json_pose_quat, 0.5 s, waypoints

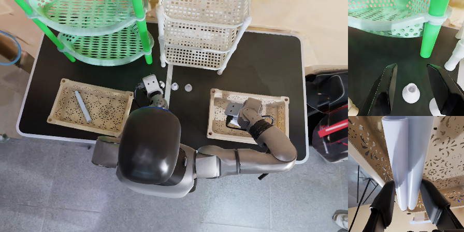R 167 -315 113, -12 -22 -97, 93 -36 -3, 32. L 337 103 80, 82 47 -31, 50 -87 -1, 39. Camera -27 -35 920, 24 1 -97, 10 -99 2
{"right": {"position": [0.167, -0.315, 0.113], "rotation": [0.057, 0.818, 0.561, -0.112], "gripper": 0.032}, "left": {"position": [0.337, 0.103, 0.080], "rotation": [0.153, -0.783, -0.206, -0.567], "gripper": 0.039}}

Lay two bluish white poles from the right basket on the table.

{"right": {"position": [0.189, -0.248, 0.132], "rotation": [0.116, 0.628, 0.769, -0.032], "gripper": 0.000}, "left": {"position": [0.294, 0.141, 0.082], "rotation": [0.011, -0.857, 0.028, -0.514], "gripper": 0.040}}
